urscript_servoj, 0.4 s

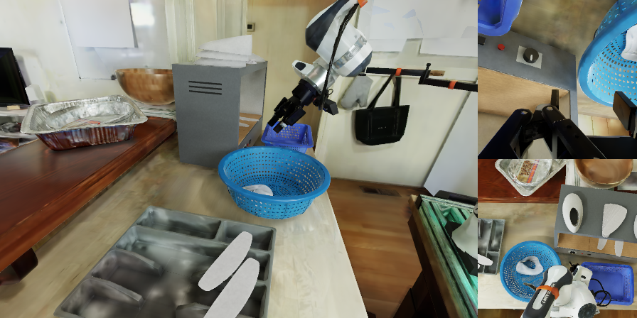R joints -3 4 -12 -134 69 149 -107, 580 -100 167, 54 34 -77, -55 83 -2, 56. Camera 403 608 401, 35 -83 -44, -92 -40 4
servoj([-0.0508, 0.0642, -0.2178, -2.3455, 1.2085, 2.5990, -1.8738])
rq_move(88)

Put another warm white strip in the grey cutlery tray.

servoj([-0.1343, 0.2557, -0.2814, -2.1280, 1.3143, 2.6440, -1.7747])
